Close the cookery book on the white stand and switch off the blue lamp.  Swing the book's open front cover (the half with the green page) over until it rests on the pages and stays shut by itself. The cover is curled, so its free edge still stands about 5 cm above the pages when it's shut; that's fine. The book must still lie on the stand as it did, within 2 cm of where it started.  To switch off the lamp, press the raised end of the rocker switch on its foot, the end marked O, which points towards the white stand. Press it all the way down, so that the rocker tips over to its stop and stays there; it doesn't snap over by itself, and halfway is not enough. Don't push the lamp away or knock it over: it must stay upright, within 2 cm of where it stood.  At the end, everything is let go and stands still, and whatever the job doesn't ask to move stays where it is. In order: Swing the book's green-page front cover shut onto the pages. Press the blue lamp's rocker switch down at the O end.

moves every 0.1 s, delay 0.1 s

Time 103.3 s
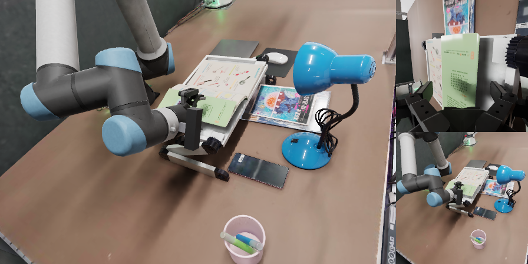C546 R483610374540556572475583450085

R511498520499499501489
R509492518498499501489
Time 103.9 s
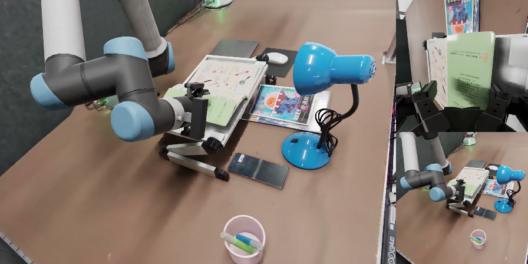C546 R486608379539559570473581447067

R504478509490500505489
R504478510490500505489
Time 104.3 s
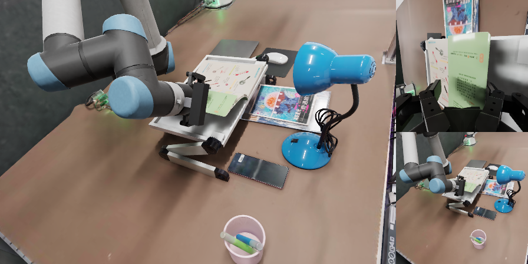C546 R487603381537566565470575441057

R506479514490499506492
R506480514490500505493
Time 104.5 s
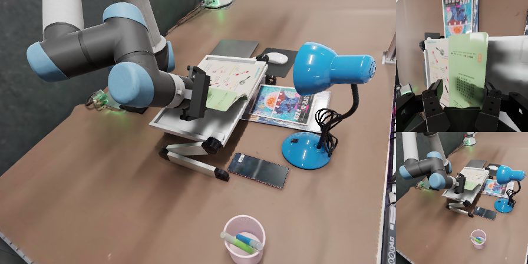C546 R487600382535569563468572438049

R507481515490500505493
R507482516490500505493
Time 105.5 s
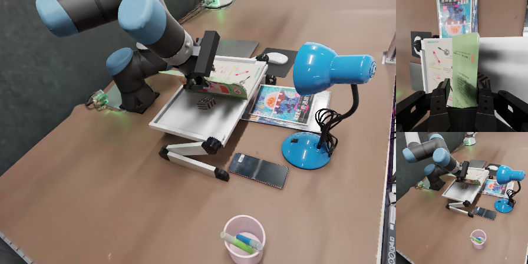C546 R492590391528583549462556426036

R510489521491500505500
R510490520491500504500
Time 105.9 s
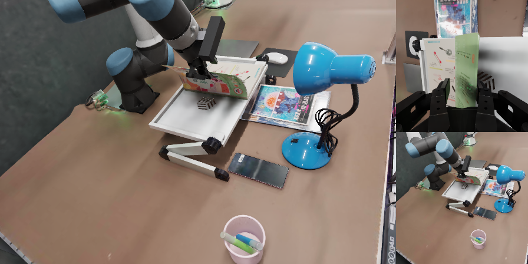C546 R494588395525587543459549423036

R510493522490500505500
R510494522491500505500
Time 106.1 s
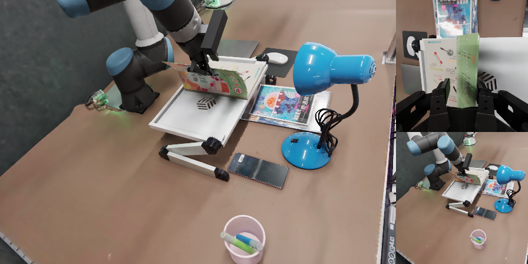C546 R495587397523589539458546421036

R510495522490500505500
R511497522490499505500
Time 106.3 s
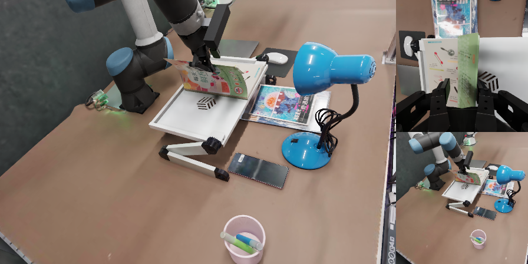C546 R497586400521591536457542420036

R511498523489499505500
R511499522489499505500
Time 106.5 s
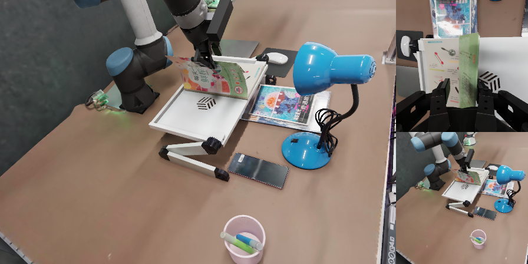C546 R498586402519593532457538418036

R511501522489500506500
R511502522488500506500
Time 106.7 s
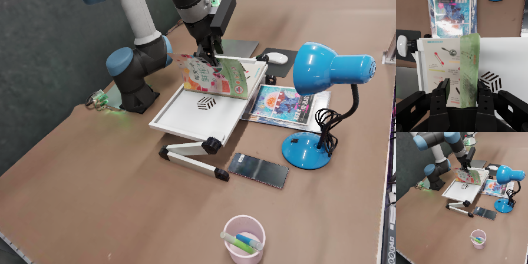C546 R499586405517594528456533416036

R511504522488500506500
R510504521488500506500
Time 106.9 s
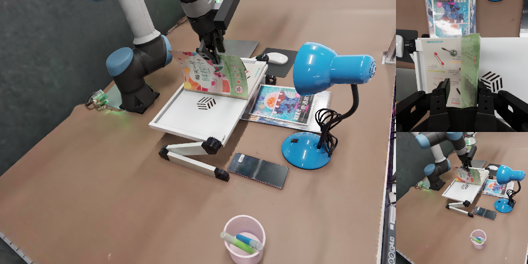C546 R501586407514596524455528415036

R510506521488500506500
R510507521488500506500
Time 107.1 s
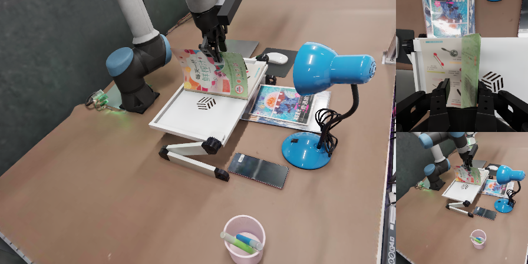C546 R502587409512597519454523414036

R510508521489500505500
R509508521489500505500
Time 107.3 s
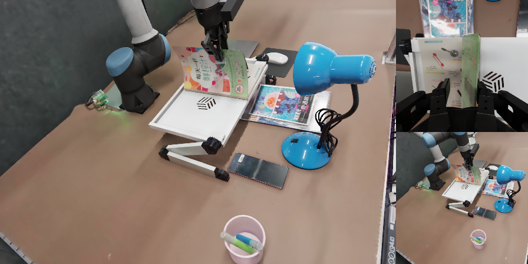C546 R503588411510598516454519413036

R509509520489500505500
R509509520490500505500
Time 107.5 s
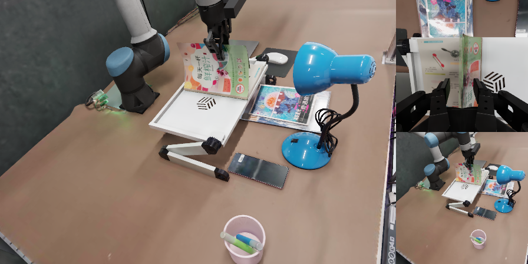C546 R504589414507599510453513413036

R510510520490500505500
R510510520490500505500
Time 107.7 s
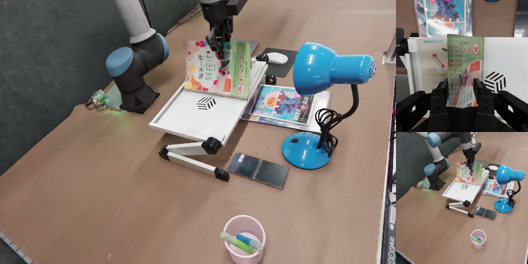C546 R505590416505600506453508412036

R510511520490500505500
R510512519490500505500
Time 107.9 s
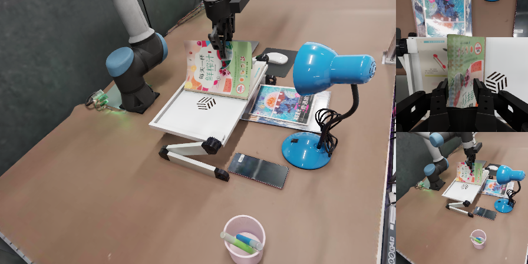C546 R506591418503600502453504412036

R510513519490500505500
R509513518491500505500
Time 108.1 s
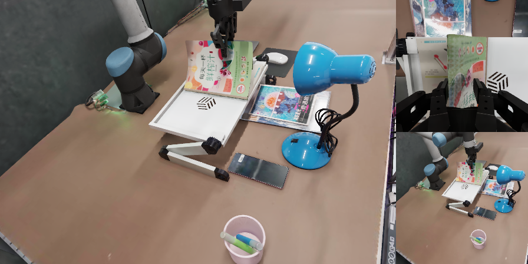C546 R508592420501600498453499412036

R509514518491500505500
R508515518491500505500
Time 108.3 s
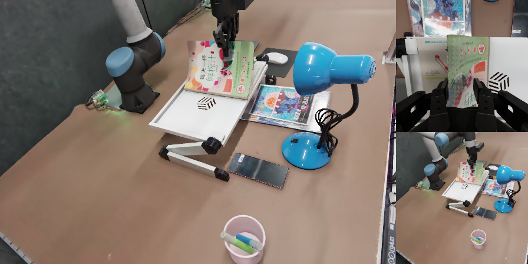C546 R509594422499600495452495412036

R508517517491500505500
R508517516491500505500
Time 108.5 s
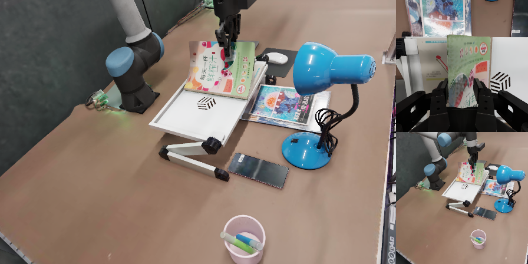C546 R510596424497600491453491412036

R508518516491500505500
R507518515491499505500
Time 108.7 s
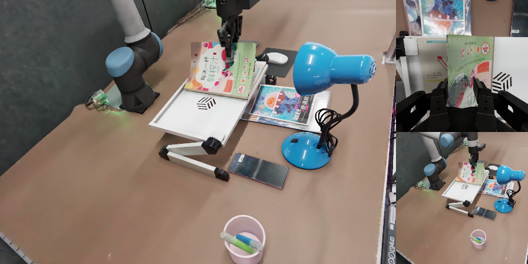C546 R511598426495599487453487413036

R507519515490499505500
R507519514491499504500
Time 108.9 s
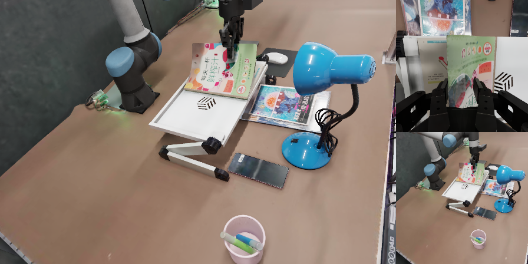C546 R512600428493598484453482413036

R506519513491500504500
R506520513491500504500
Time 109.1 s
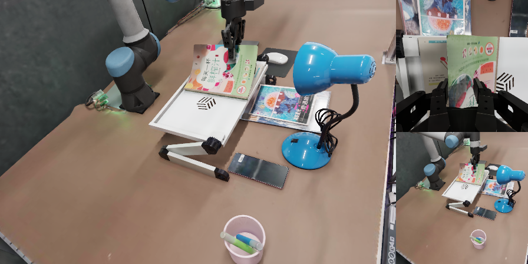C546 R513602429491598480454478414036

R506521513491500504500
R506521512492500504500
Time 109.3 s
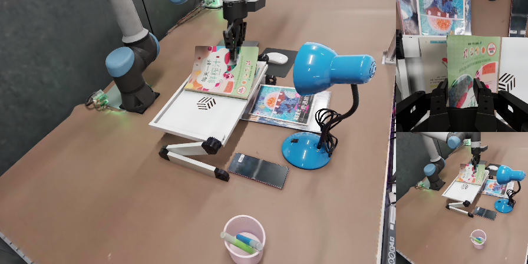C546 R513604431490597477454475415036

R506520513492500505500
R507519514492500505500
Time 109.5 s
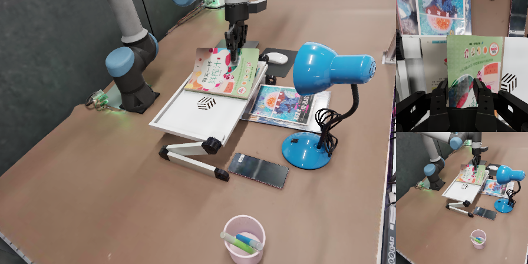C546 R514606432488596473454471416036

R508517516491500505500
R507513514492500504500
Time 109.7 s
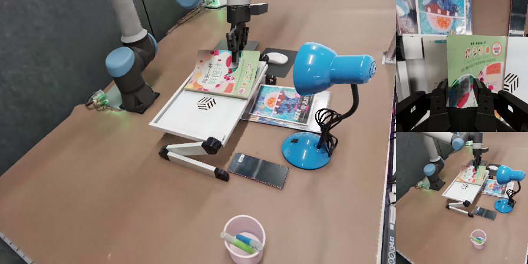C546 R515609434486594471455467417036

R507504513494500502500
R507496512497499501500
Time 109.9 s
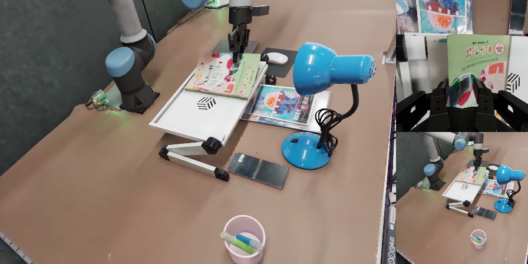C546 R516610435484593467455464418036

R506488510499499500500
R504482509501499499500
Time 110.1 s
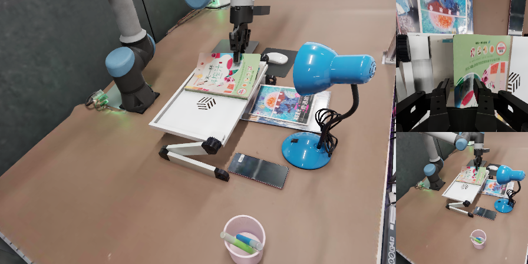C546 R516610436484593467456463419036

R503479507502500498489
R502476506504500497489
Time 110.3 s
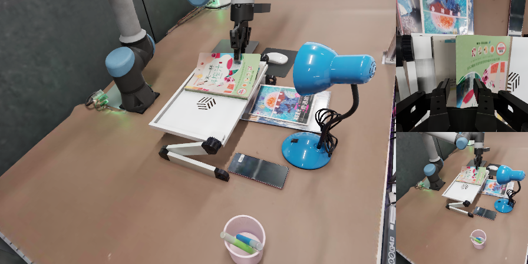C546 R517609437484593467456463418036

R502475505504500497479
R501474504504500497479
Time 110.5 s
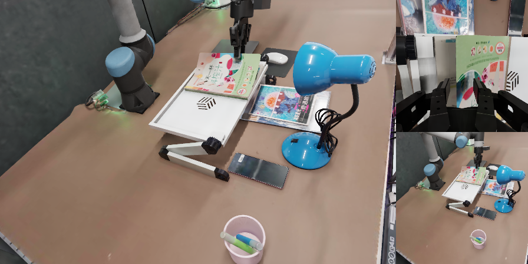C546 R517606438485594469455465418026

R502474501503500498482
R503474499502500498483
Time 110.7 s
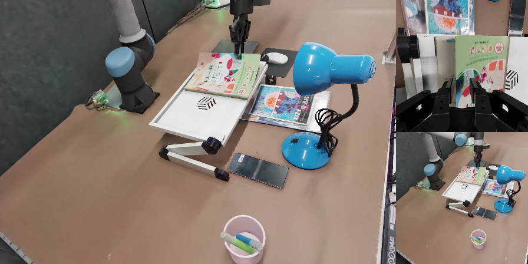C546 R517603438486594470455467417016

R505476495501500499488
R508477492500500499488
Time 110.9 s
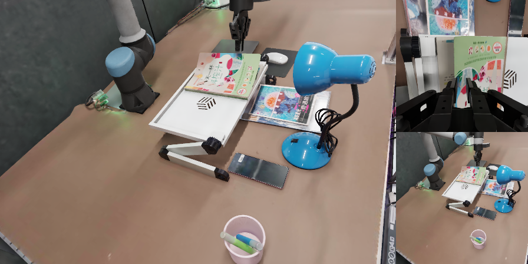C546 R517600438486595471455468417008

R507482492500500499492
R506487493500500499492
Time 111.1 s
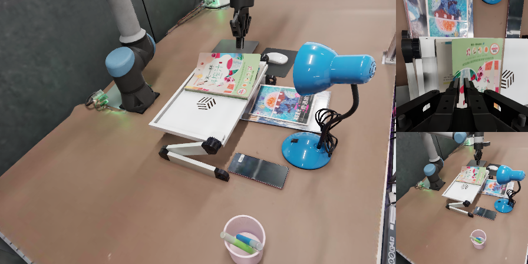C546 R518598437486595471455468417004

R505491495
R504494496
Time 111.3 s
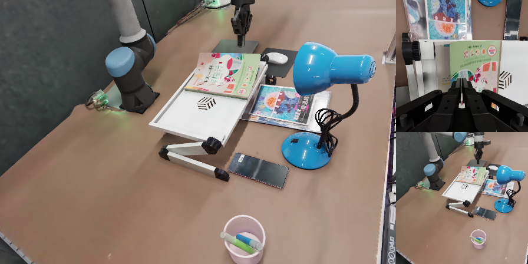C546 R519597437486595471455468417002

R503496497
R503497497
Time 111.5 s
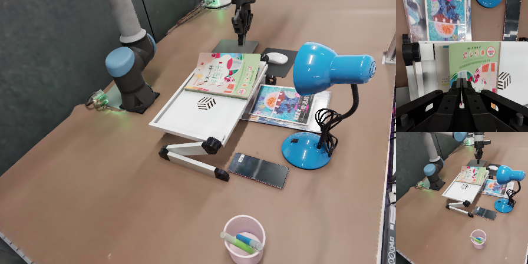C546 R519596436487595471455468417001

R503497497
R503497497
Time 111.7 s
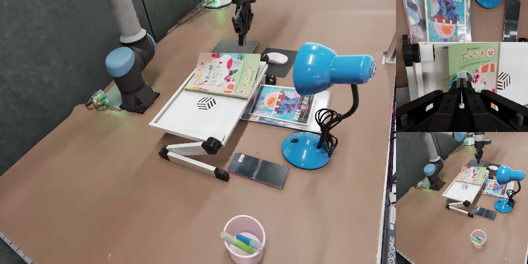C546 R520596436487595471455468417001

R503497497
R503497497
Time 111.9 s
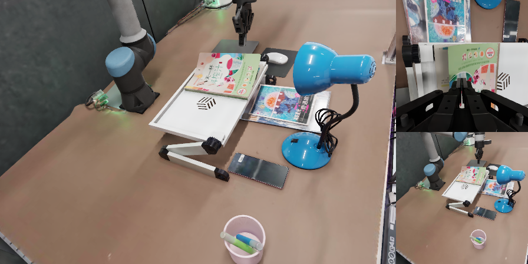C546 R520595435487595471454468417001

R503497497
R502498497
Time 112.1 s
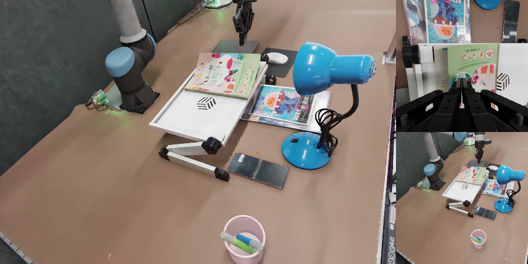C546 R520595435487595471454468417001

R502498498
R501499499
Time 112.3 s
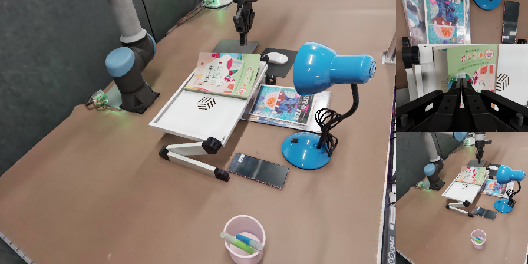C546 R521595435487595471454468417001

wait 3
R503502497
R509509490502500498499
R519521478503501495499
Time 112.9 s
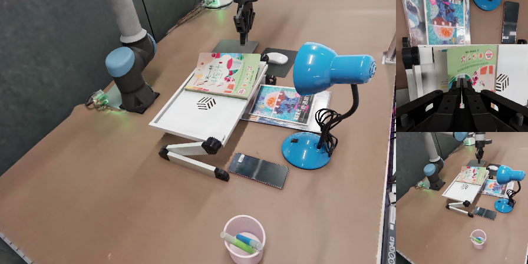C546 R521595434487595471455469417001

R529534464505502491499
R538547448507502488499
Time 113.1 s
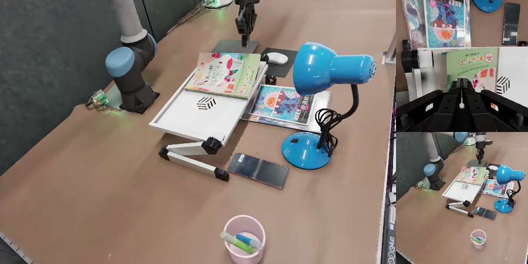C546 R524597431489596473453471416001

R543558433508503485499
R545566420508502482499
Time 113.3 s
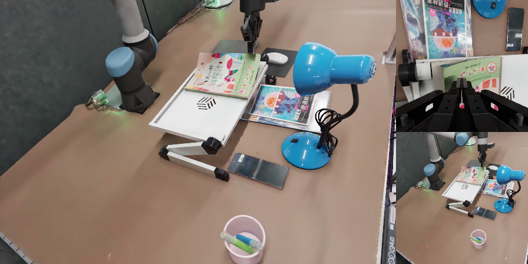C546 R529603425494597476451476416001

R542570409507502480499
R536572402505502479499
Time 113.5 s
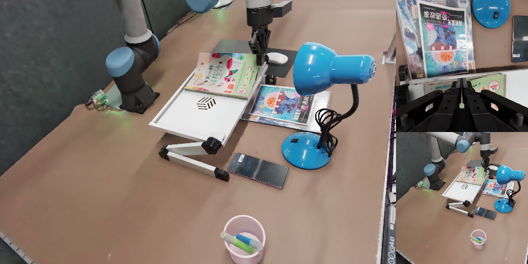C546 R535611415501598480449483416001

R528570399503501478499
R519565400501500478499
